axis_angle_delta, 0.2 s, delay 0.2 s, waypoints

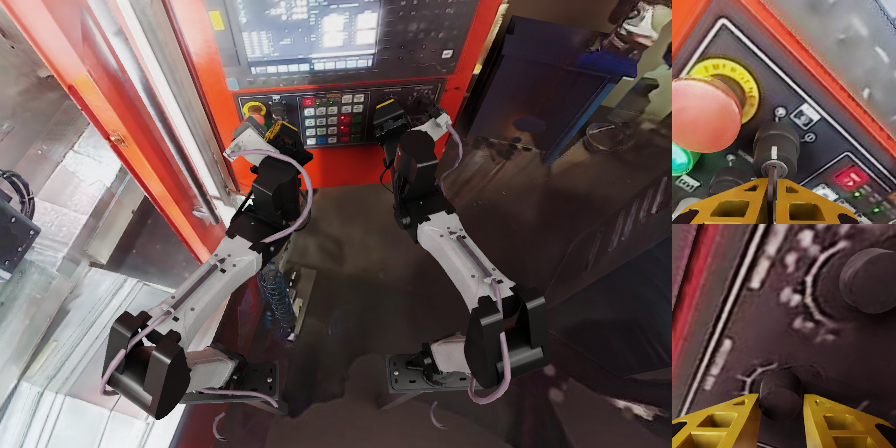R 448 -135 1390, 100 6 -2, 1 -47 -88, 21. L 403 83 1399, 100 6 -2, 5 -73 68, 2. Camera -119 5 2000, 46 -3 -89, -5 -100 1

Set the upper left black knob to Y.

right position: 0.0 -0.1 0.1; rotation: 1.00 0.05 0.00 3.1; gripper: 1.1
left position: 0.1 0.1 0.2; rotation: -0.83 -0.56 -0.10 1.0; gripper: 0.0
